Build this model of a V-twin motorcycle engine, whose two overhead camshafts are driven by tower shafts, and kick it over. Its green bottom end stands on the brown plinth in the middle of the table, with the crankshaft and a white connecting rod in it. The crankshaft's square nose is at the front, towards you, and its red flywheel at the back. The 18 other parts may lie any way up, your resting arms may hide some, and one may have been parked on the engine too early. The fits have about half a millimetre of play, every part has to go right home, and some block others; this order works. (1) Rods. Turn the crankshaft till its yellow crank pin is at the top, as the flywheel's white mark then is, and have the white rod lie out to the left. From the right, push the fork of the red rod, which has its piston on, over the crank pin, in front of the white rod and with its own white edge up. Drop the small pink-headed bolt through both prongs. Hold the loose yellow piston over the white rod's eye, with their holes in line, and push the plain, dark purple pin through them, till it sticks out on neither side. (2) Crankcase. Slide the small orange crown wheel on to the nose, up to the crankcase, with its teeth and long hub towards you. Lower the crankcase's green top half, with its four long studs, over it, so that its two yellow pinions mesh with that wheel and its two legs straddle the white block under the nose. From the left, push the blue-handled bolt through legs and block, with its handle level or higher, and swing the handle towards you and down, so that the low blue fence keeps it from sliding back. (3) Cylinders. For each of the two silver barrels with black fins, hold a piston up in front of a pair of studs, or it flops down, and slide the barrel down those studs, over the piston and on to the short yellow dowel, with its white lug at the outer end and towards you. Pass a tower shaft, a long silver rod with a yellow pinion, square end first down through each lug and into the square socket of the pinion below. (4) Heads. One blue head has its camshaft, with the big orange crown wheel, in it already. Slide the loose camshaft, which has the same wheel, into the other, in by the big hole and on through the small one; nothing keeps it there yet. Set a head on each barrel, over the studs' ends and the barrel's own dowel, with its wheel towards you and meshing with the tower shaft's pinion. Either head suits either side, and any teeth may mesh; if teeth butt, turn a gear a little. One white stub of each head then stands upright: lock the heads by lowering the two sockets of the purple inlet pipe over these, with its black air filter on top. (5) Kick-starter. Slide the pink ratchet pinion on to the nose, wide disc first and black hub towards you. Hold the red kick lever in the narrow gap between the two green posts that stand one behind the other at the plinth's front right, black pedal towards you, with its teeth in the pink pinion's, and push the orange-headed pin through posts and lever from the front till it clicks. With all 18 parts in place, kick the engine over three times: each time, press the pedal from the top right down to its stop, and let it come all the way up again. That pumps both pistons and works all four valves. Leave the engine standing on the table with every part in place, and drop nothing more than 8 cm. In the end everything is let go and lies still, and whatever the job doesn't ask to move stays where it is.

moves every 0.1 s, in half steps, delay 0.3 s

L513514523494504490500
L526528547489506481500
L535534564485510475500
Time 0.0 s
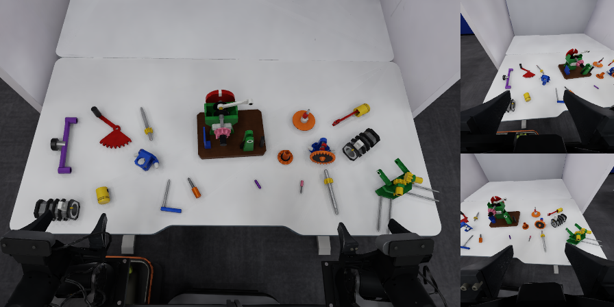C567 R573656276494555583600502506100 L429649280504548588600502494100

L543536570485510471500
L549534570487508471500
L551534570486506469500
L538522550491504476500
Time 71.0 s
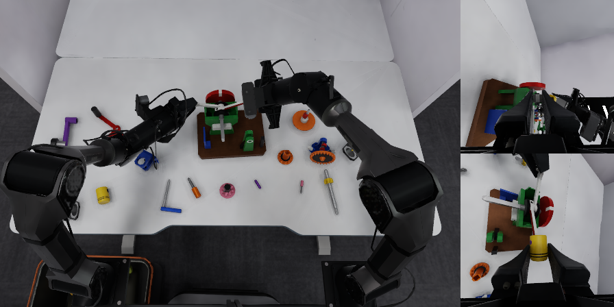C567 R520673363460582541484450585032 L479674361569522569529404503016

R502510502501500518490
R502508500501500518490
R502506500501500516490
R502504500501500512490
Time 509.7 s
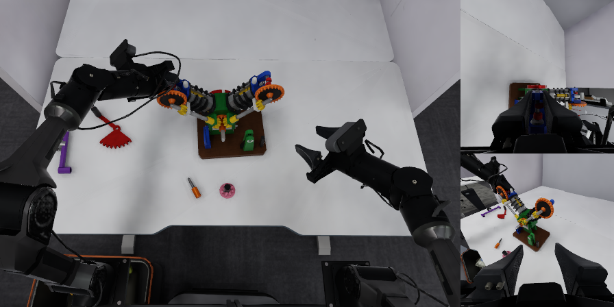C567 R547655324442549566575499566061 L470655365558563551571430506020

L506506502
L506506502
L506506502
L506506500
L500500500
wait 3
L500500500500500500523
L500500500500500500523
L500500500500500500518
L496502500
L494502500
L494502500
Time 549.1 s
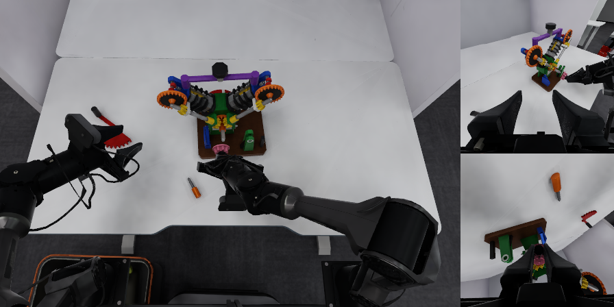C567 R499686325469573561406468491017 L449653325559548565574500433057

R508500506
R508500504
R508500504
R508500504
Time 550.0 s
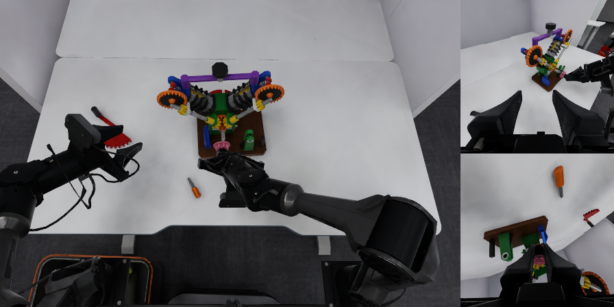C567 R499685327470573561405469491017 L449653325559548565574500433057

hold
hold
hold
R500500502
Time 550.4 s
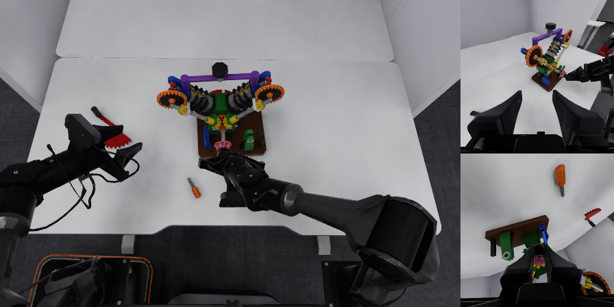C567 R500685327471573562405469492017 L449653325559548565574500433057

R502500506502500502490
R502500508
R502500508502500504490
R500502506
R500502502502500502490
R498504498
R498506496
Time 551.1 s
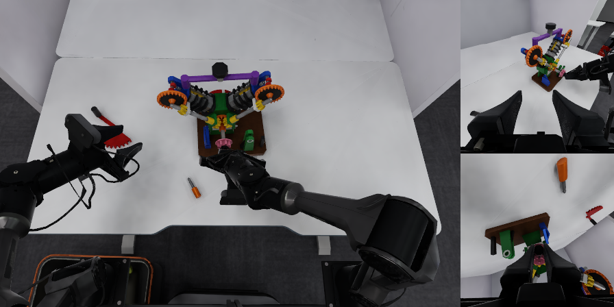C567 R501685329471572563405469493017 L449653325559548565574500433057

R498506496
R498506496
R498504496
R500504496
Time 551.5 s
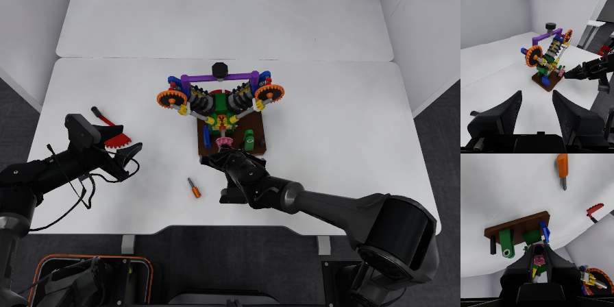C567 R500685329471571564405468493017 L449653325559548565574500433057

R500502496
hold
hold
hold
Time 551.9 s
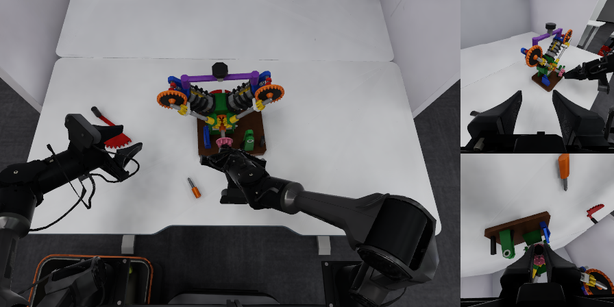C567 R501685329472572564405469493017 L449653325559548565574500433057

R498498498500498504490
R496498498498498506490
R496498500500498506490
R496494500
R500494504
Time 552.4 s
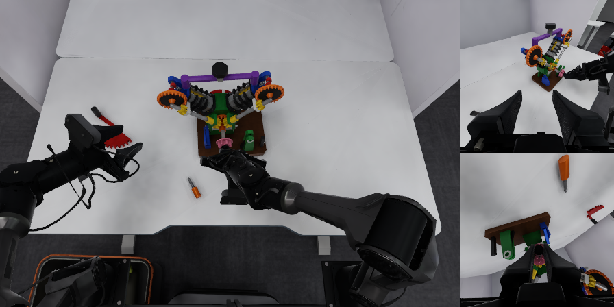C567 R500686329470572563406468492017 L449653325559548565574500433057

R502494504
R504494504
R504494504
R502494502
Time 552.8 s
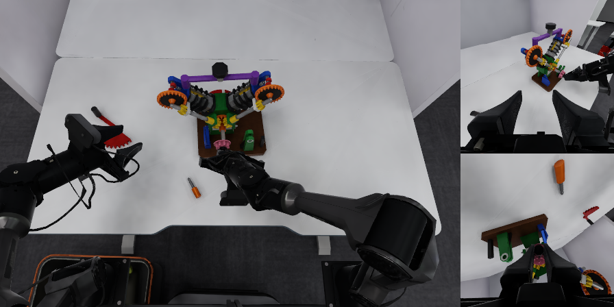C567 R499686328468571562406466491017 L449653325559548565574500433057

R502494502
R500496502
hold
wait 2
R500498500
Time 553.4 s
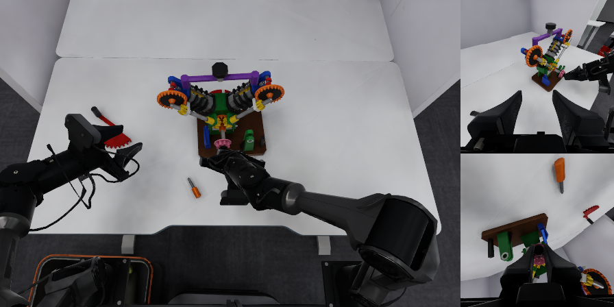C567 R500685329468571563407466491017 L449653325559548565574500433057

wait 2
R500500502
R500500504
R500500506
R500500508
R498500508
R496500510
R493500514
R493500518
R495500522
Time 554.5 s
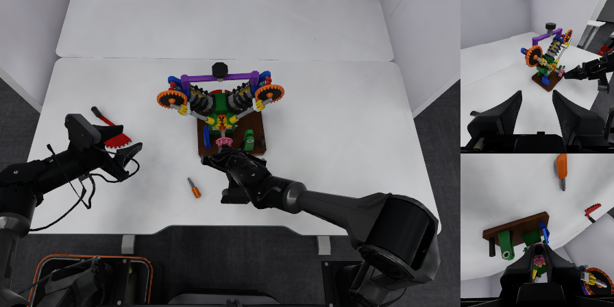C567 R500685330468571563407465492017 L449653325559548565574500433057

R495500524
R500500500
hold
hold
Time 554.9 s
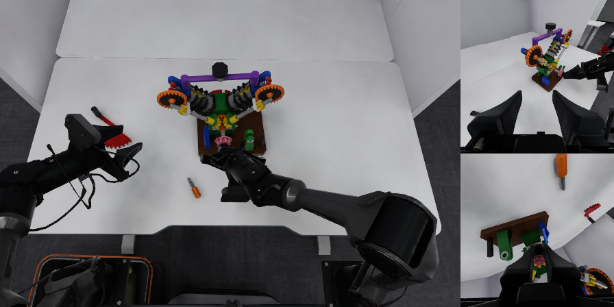C567 R500685330468571562407465491017 L449653325559548565574500433057

hold
hold
R498500502498500504490
R498500502498498508490
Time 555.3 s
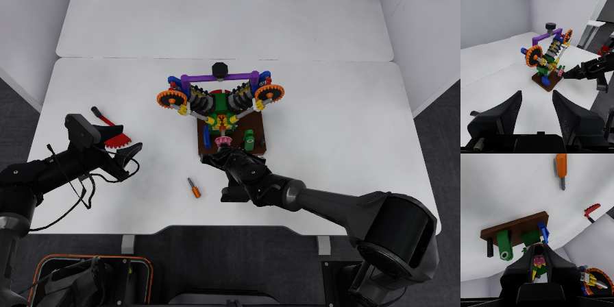C567 R500685330468571563407465491017 L449653325559548565574500433057

R498500502499498514490
R500500502499500516490
R498500502499500516490
R498500500499500516490
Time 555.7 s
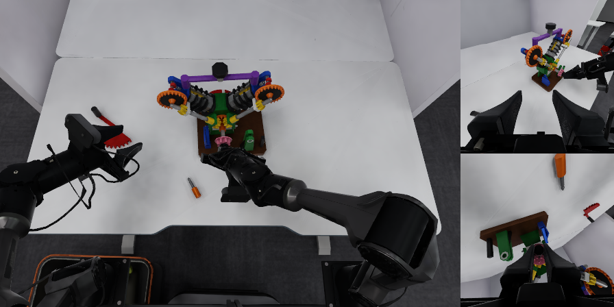C567 R500685330465570562408462491017 L449653325559548565574500433057

R498500500497500516490
R498500500496500508490
hold
hold
